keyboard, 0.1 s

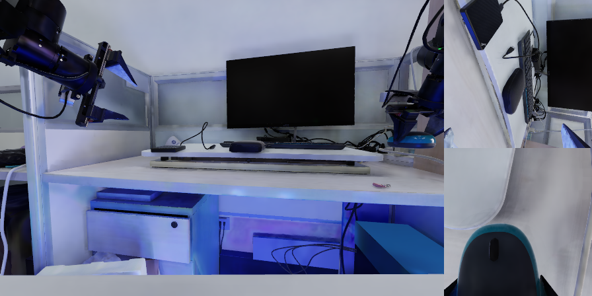R 440 16 476, 0 87 49, 100 0 0, 55. L -206 -74 455, 44 31 84, 15 -95 27, 80. Camera 112, 0 7 100, 100 1 0

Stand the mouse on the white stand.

R> a15 r4 w7 x15
